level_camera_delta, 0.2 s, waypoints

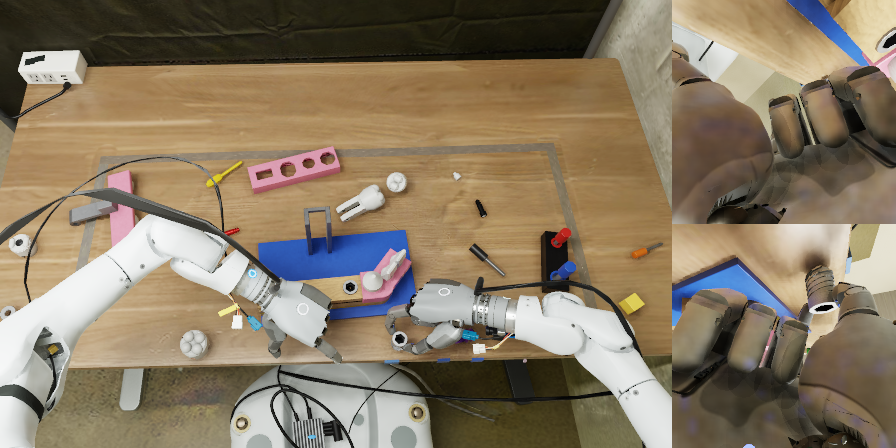R 120 997 227, -41 86 -30, 60 1 -80, 25, tips -62 -147 226, -60 -182 228, -31 -146 129, -10 -149 126, 9 -156 117. L -54 987 208, 6 100 -5, 99 -7 -9, 95, tips -64 112 217, -67 226 217, -20 149 122, 1 151 118, 20 157 110. Camera 1036, 0 91 42, 100 0 0

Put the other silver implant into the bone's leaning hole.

R501482499500500500475i500500500 L500500500500500500500
